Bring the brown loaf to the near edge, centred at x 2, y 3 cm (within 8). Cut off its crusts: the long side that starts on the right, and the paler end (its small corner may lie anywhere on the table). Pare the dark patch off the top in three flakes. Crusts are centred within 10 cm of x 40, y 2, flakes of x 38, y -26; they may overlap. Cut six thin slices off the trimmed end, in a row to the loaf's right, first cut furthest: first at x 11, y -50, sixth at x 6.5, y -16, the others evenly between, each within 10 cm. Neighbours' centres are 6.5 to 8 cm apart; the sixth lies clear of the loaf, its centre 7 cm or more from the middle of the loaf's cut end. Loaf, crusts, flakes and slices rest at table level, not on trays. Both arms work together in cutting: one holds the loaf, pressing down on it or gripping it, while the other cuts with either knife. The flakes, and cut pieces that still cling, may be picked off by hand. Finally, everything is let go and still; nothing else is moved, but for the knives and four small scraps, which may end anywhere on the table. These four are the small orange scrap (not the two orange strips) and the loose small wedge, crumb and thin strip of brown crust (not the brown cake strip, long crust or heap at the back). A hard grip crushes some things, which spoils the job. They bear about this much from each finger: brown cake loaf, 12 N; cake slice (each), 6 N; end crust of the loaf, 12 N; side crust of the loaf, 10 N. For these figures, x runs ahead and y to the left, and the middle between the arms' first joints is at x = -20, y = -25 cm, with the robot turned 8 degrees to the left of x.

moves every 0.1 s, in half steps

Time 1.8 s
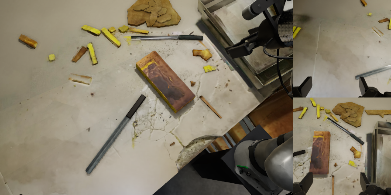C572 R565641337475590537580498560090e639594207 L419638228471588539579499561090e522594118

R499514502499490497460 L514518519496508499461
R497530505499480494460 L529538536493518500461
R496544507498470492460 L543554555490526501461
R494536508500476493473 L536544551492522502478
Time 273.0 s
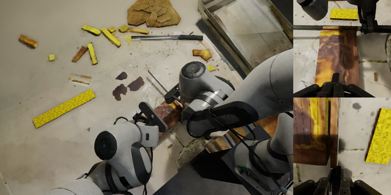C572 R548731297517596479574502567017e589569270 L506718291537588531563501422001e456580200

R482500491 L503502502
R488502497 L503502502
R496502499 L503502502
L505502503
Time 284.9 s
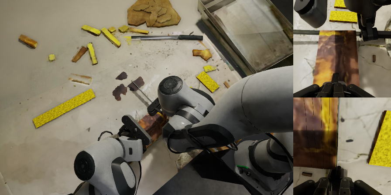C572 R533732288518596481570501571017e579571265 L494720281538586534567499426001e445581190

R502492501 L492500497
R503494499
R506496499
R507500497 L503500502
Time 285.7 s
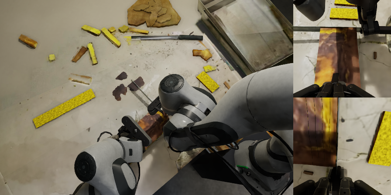C572 R532730288517596480570502571017e581571265 L493720280536587534567501426001e447580190

R503504499 L505500503
L505500503
L505500503
L505500503
L505500503
L505500503
L505500503
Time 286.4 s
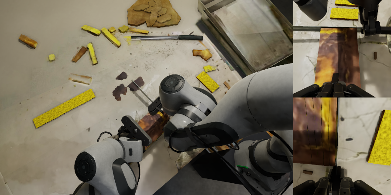C572 R533730287517596480570502571017e581571265 L493720280536587534567501426001e447580190

L505500503
L503500502
hold
hold
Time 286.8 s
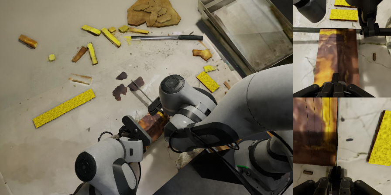C572 R533731288517597480570502571017e581571265 L494720281537587534567501426001e447580190

hold
hold
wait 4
R511498509502502501490 L499504504499504502500
R520496516503504502490 L501510506499506502500
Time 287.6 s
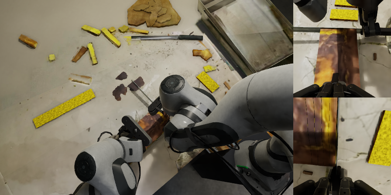C572 R533731288517597481570502571017e582571265 L493720281536587534567501426001e446580190

R518478519506504506490 L501510506
R512458518507504507490 L502508504
R503438514508502510490 L503510502
R496426507507502512490 L503514499
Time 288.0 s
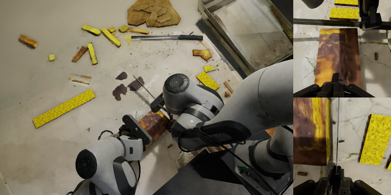C572 R534728291515598486571499571017e587569267 L493721281536587533566501425001e447581192

R486432493502502511490 L501518498
R482442483500502507490 L503516499
R482456481 L502514501
R487470487 L502510501
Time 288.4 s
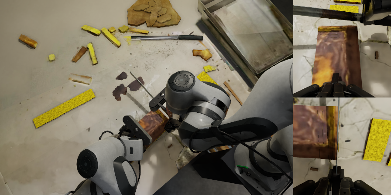C572 R531721290510599486572503570017e597568269 L494724281536587532566500425001e446582194

R493488493 L501506503
R495498497
R497504498
R495508497
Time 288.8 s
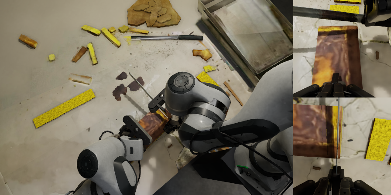C572 R530720289509599486571503570017e598568269 L494724281536587533566500425001e446582194

R493514496
R492520494
R492518497
R493518500
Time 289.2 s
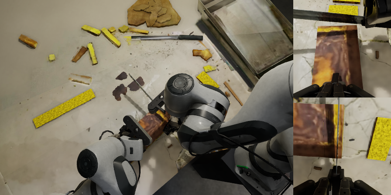C572 R529721287510599486572503570017e597568269 L494724281537587533565501424001e445583195

R493514503
R493510503
R493508503
R493508503
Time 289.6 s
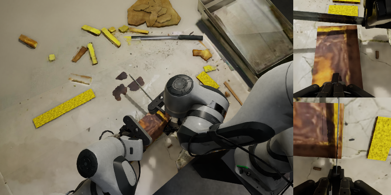C572 R530722287510598486572503570017e596568268 L494724281537587533565501424001e445583195

R492508504
R494506506
R493502507
R496500507
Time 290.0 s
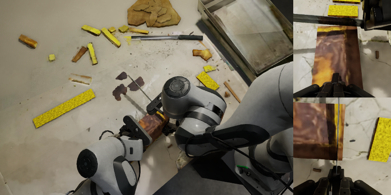C572 R529723287511599487571501570017e593568268 L494724281537587533565501424001e445583195

R498498503
hold
R503498499
R504498498
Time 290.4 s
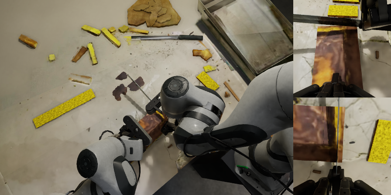C572 R528723288511599487571501570017e592568268 L494724281537587533565501424001e445583195

R504498498
R502498497
R502498497
R503498495
R502502497497498501490
R504508498497496501490
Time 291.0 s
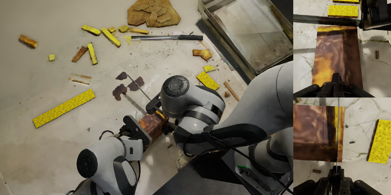C572 R528723288511598487571501570017e592568268 L494724281537587533565501424001e445583195

R504514498
R504520501
R505524503
R504524505
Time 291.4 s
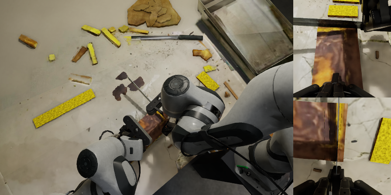C572 R529724287511598484570504571017e591568267 L494724281537587533565501424001e445583195

R500522507
R498522506
R499524504
R498524503506498499490
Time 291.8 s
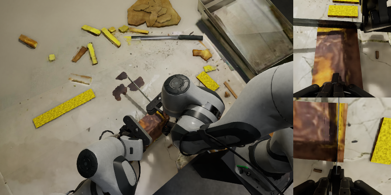C572 R529725287510598483571504571017e591569267 L494724281537587533565501424001e445583195

R498526503507498497490
R498526503507498497490
R496526502507498497490
R496526502507496497490
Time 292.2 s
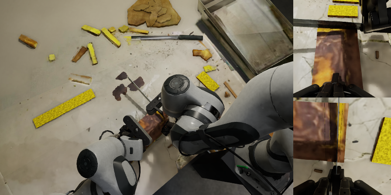C572 R528725287510598483571505570017e590569267 L494724281537587533565501424001e445583195

R496524502507496497490
R496524502507496497490
R496522502507498497490
R496522502507498497490
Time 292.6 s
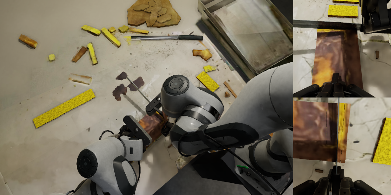C572 R528725286510598483570505571017e590569267 L494724281537587533565501424001e445583195

R494522501507498497490
R494522501507498497490
R494522501507498497490
R494522501507498497490
R494522501507498497490
R493522500507498497490
R494524498507498497490
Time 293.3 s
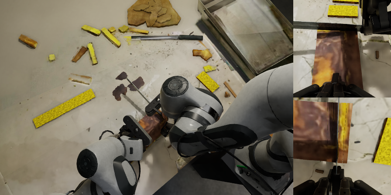C572 R527725286510598483570505571017e589569267 L494724281537587533565501424001e445583195

R492524497507498497490
R492524497
R491522496
R491522496
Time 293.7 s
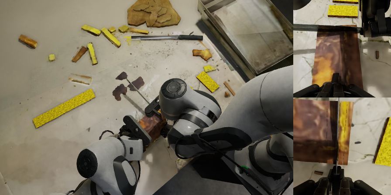C572 R527727286511598484570503571017e586569266 L494724281537587533565501424001e445583195

R489522495
R490522493
R488522492
R488522492
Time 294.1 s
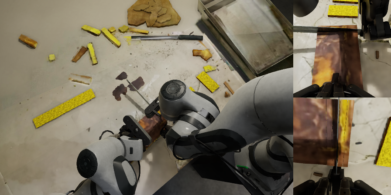C572 R527729285511598484571503571017e584570265 L494724281537587533565501424001e445583195

R487522491
R488520492
R488520492
R488516492
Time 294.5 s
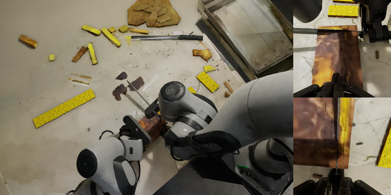C572 R528730285512598485571503571017e581571264 L494724281537587533565501424001e445583195

R488516492
R488518492
R488518492
R500500500500500500490
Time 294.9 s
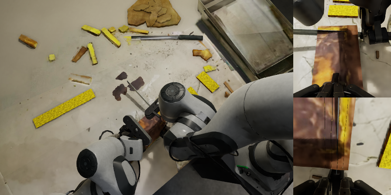C572 R528732285512598485571503571017e580571263 L493724282537587533565501424001e445583195

R500500500
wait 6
R500492500
R500486500
R500480500
R500472500
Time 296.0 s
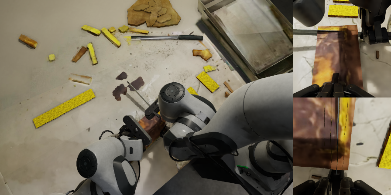C572 R528732285512598485570502571017e580571263 L493724282537587533565501424001e445583195

R500466500
R498462499
R498458499
R498456499
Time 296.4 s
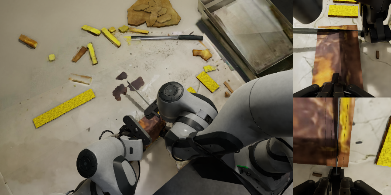C572 R528729285514598485570501571017e583570264 L493724282537587533565501424001e445583195

R498456499
R499456502
R500458500
R500458500
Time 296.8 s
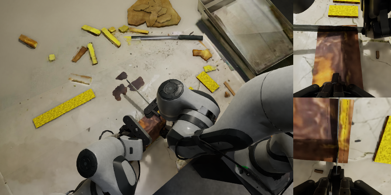C572 R528726285514598485570501571017e587569266 L493724282537587533565501424001e445583195

R500464500
R498470499
R499476497
R499480497
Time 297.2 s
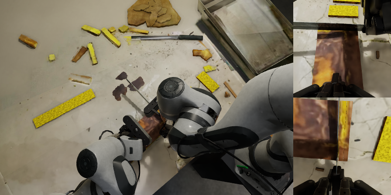C572 R528724285514598484570502571017e590569267 L493724282537587533565501424001e445583195

R504478508
R510474517504500505490
R513472523504500505490
R519474525
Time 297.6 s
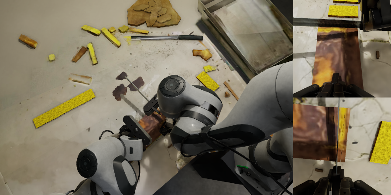C572 R527722287513598486569501572017e592568267 L493724282537587533565501424001e445583195

R524482518
R520494509
R517506499
R514508497
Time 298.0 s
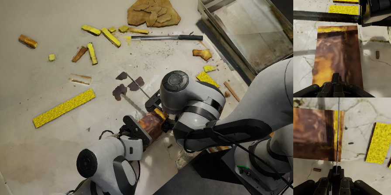C572 R528720290512598486570502571017e595568268 L493724282537587533565501424001e445583195

R511514495
R506518494
R505518496
R503518495
R502516497
R502516497
R502516497
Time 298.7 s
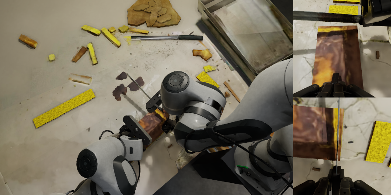C572 R529721289512598486570502571017e595568268 L493724282537587533565501424001e445583195

R502516497
R502516497
R503512499
R501508503
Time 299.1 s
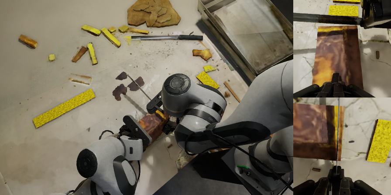C572 R529722288511598486570502571017e594568268 L493724282537587533565501424001e445583195

R499504504
hold
hold
R496496502
